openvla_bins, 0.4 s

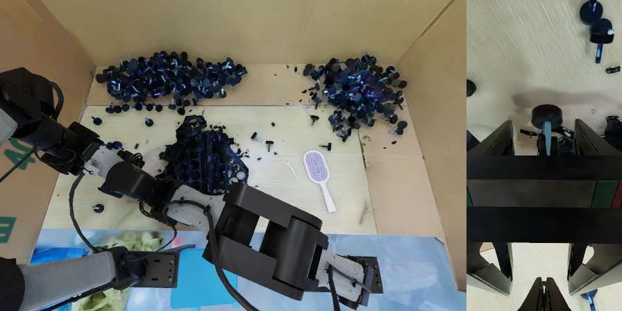R -326 16 524, -86 -35 36, 46 -84 29, 4. L -343 11 526, -1 34 94, 48 -82 30, 44. Camera 607, -1 -34 -94

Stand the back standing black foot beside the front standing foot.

128 128 128 128 128 128 0 128 128 130 128 128 128 116
